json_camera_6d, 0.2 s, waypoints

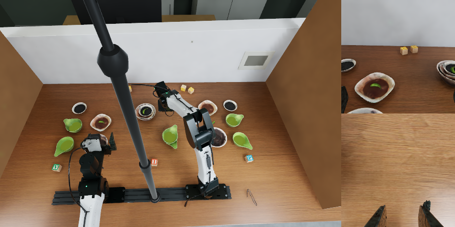R -16 -36 1086, 1 12 99, 100 -7 -1, 23. L -334 106 889, -7 -78 62, 100 -6 3, 101. Camera 995, 2 -56 -83
{"right": {"position": [-0.016, -0.036, 1.086], "rotation": [-0.072, -0.990, 0.124, 0.997, -0.073, -0.006], "gripper": 0.023}, "left": {"position": [-0.334, 0.106, 0.889], "rotation": [-0.010, -0.617, -0.787, 0.998, -0.057, 0.033], "gripper": 0.101}}

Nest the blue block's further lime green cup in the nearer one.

{"right": {"position": [0.018, -0.033, 1.072], "rotation": [-0.101, -0.984, 0.148, 0.995, -0.103, -0.003], "gripper": 0.024}, "left": {"position": [-0.334, 0.106, 0.889], "rotation": [-0.009, -0.617, -0.787, 0.998, -0.057, 0.033], "gripper": 0.101}}
